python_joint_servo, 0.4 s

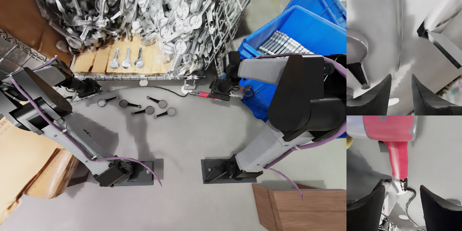R joints -2 116 70 -36 0 105, 396 -201 84, 15 0 -99, -95 29 -15, 53. L joints 34 141 105 -38 5 -79, 458 468 58, 29 8 -96, 88 37 29, 30. Camera 74 11 641, 32 1 -95, -3 -100 -2
right.servo_j([-0.041, 2.018, 1.228, -0.632, -0.003, 1.830])
right.gripper.move(0.053)
left.servo_j([0.592, 2.457, 1.833, -0.665, 0.096, -1.383])
left.gripper.move(0.030)

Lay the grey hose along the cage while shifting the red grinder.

right.servo_j([-0.124, 1.742, 1.226, -0.908, -0.076, 1.423])
right.gripper.move(0.064)
left.servo_j([0.529, 2.266, 1.850, -0.911, -0.030, -1.370])
left.gripper.move(0.061)
